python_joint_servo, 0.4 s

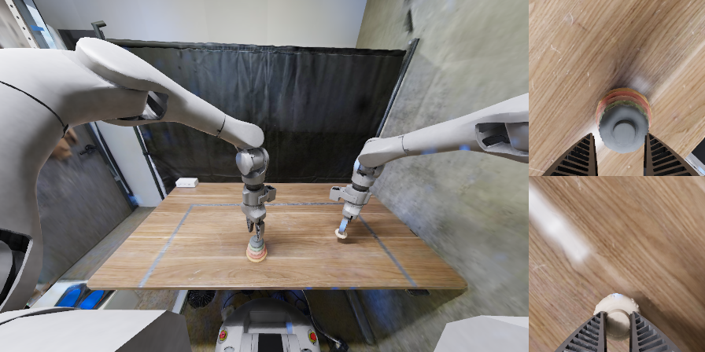R joints 44 -46 -142 -89 77 -53 28, 367 -338 84, 0 0 -100, 75 -66 0, 24. L joints -46 19 130 -96 -139 57 21, 301 67 128, 1 1 -100, -75 -66 -1, 49. Base. Camera -117 29 643, 87 0 -49, 1 -100 1
right.servo_j([0.774, -0.809, -2.473, -1.559, 1.340, -0.931, 0.484])
right.gripper.move(0.024)
left.servo_j([-0.799, 0.327, 2.267, -1.668, -2.420, 0.997, 0.362])
left.gripper.move(0.049)
base.move(0.000, 0.000, 0.000)

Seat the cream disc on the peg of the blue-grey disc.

right.servo_j([0.753, -0.782, -2.346, -1.632, 1.491, -1.050, 0.318])
right.gripper.move(0.017)
left.servo_j([-0.829, 0.372, 2.267, -1.698, -2.403, 1.020, 0.345])
